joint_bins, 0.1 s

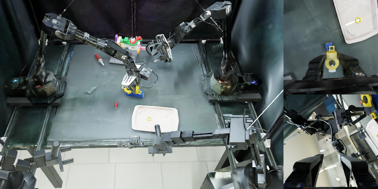R joints -45 18 36 87 96 -25, 58 -108 200, -79 62 6, -35 -36 -86, 31. L joints 0 23 8 -9 44 31, -24 -9 59, -13 -26 -96, -90 44 1, 34. Camera -883 -16 1017, 65 -2 -76, -2 -100 0

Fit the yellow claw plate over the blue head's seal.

128 128 128 128 128 128 135 128 128 128 130 127 121 0
